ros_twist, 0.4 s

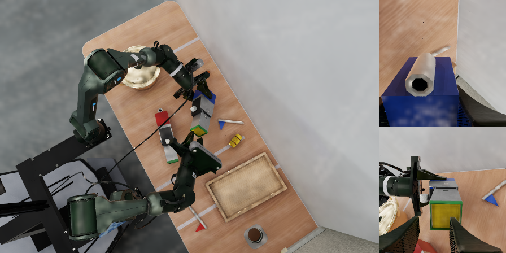R 304 -78 178, 57 66 -49, 39 -74 -54, 31. L 415 48 79, 32 -82 -48, 72 -12 69, 48. Camera 213 -201 1102, 10 18 -98, 87 -49 0

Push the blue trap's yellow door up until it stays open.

right_twist: {linear: {x: 0.053, y: 0.061, z: -0.054}, angular: {x: 0.00, y: -0.02, z: -0.03}}
right_gripper: {position: 0.030}
left_twist: {linear: {x: 0.000, y: 0.000, z: 0.000}, angular: {x: 0.00, y: 0.00, z: 0.00}}
left_gripper: {position: 0.003}
